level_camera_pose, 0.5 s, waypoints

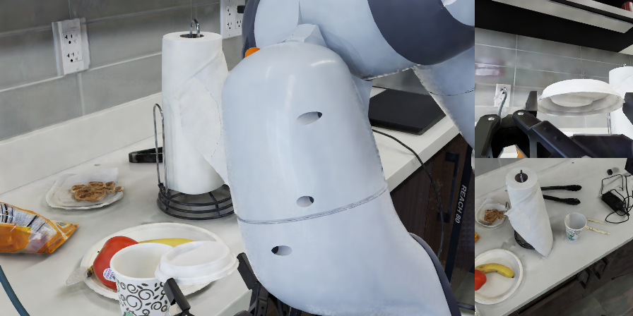R -37 343 553, -47 -58 66, 81 1 58, 88. Camera 499, 0 36 93, 100 0 0
R491586388453442566581501558088

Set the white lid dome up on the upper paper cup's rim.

R486589389452438563580499560078
